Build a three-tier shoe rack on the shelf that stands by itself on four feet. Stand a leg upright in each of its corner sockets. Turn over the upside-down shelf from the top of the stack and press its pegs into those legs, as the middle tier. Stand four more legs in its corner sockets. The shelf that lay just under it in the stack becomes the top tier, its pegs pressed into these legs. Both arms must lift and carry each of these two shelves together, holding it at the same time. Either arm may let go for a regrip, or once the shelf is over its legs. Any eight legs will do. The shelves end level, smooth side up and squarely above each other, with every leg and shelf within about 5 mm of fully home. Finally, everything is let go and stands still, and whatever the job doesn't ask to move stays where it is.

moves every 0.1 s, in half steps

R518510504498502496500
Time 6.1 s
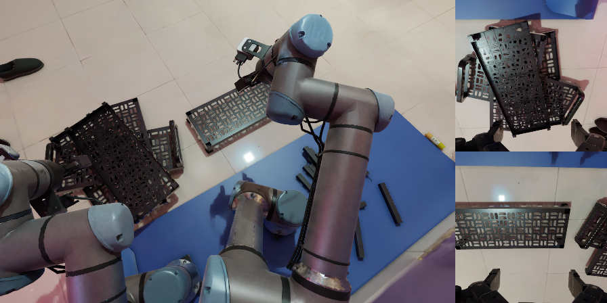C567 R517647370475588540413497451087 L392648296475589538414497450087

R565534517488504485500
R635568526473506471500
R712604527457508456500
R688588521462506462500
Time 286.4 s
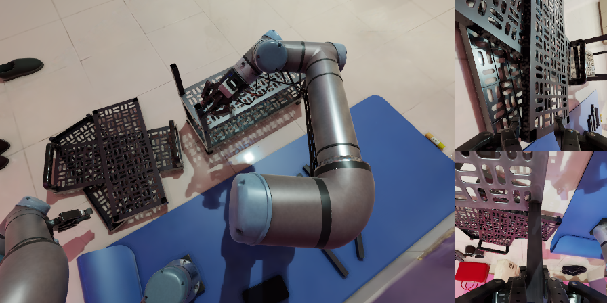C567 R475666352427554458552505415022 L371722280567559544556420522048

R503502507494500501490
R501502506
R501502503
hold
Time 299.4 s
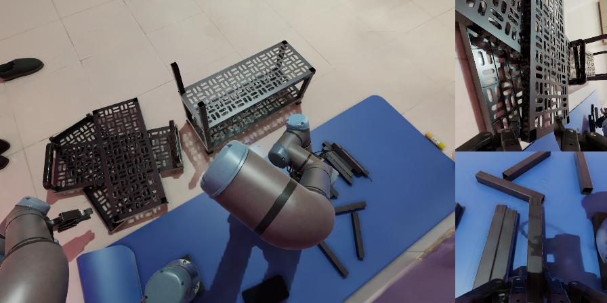C567 R582742318530587460420500440022 L371722280567559544556420522048

R498456499
R498456499
R498456499
R500454500
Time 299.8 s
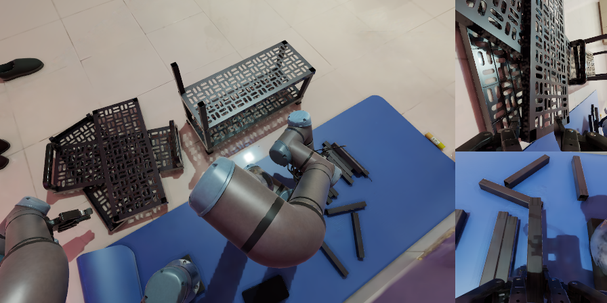C567 R582736318530587460420500440022 L371722280567559544556420522048

R500452500
R500450500
R498450499
R498450499
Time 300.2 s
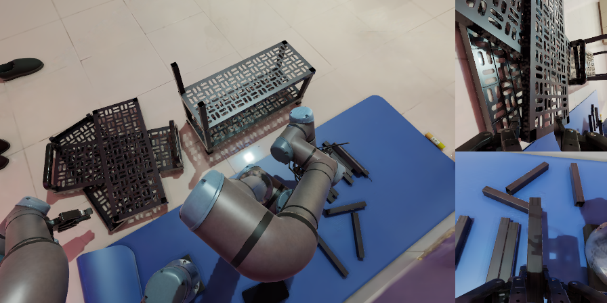C567 R582730318530587460420500440022 L371722280567559544556420522048

R498456499
R498468499
R498478499
R498488499
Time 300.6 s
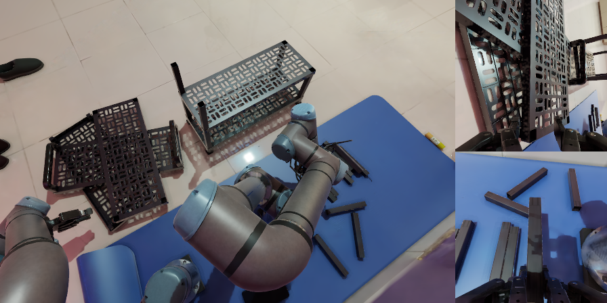C567 R582726318530587460420500440022 L371722280567559544556420522048

R498494499
hold
hold
hold
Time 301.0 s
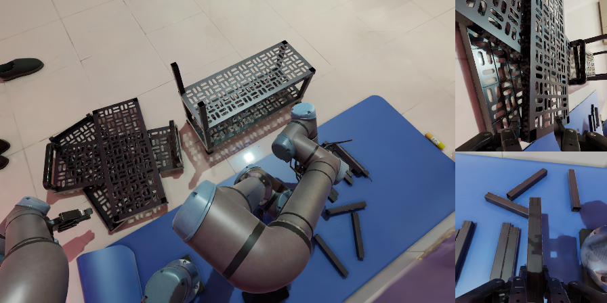C567 R582726318530587460420500440022 L371722280567559544556420522048

hold
R502494515504502500490
R507480556516504505490
R515456620532508509490
R521424697552510516490
R525386773572514521490
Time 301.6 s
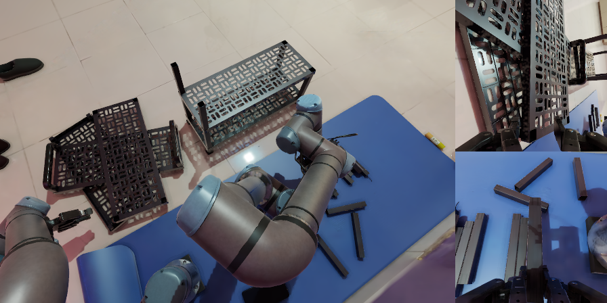C567 R583721330526592469418504443022 L371722280567559544556420522048

R522400733559510518490
R522370778571510523490
R514400707553506517490
R513364758563506523490
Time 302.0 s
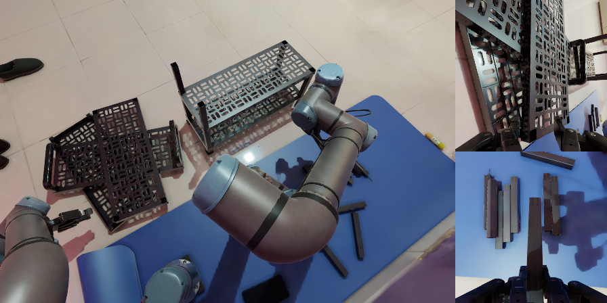C567 R586707360517598495415512448022 L371722280567559544556420522048

R508392698548502518490
R504352750561502524490
R503384691548500518490
R497348734558498524490
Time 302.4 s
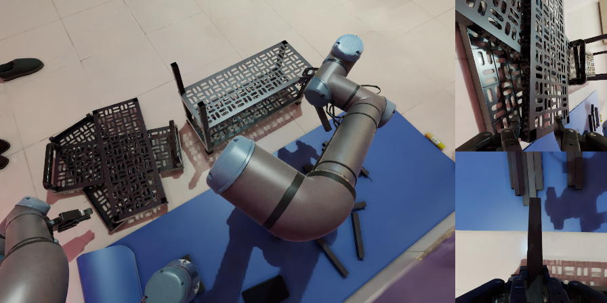C567 R587692387508598517413516453022 L371722280567559544556420522048

R497382678545498519490
R491352707552496523490
R486336711553492524490
R488366670544494520490
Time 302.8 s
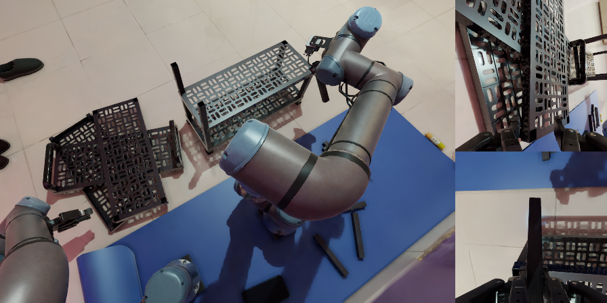C567 R586675411499593537413518455022 L371722280567559544556420522048

R485370656539492520490
R488398617531494515490
R491430582521496511490
R494456551515496507490
